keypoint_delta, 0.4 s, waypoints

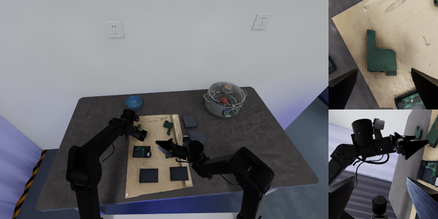R -35 679 376, -94 -2 33, 6 97 23, 85. L -178 777 512, 11 90 42, 91 8 -41, 87. Camera 837, -1 74 67, 100 1 0

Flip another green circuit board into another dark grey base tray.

R500495490516478522500490512 L501500501502501499494499502
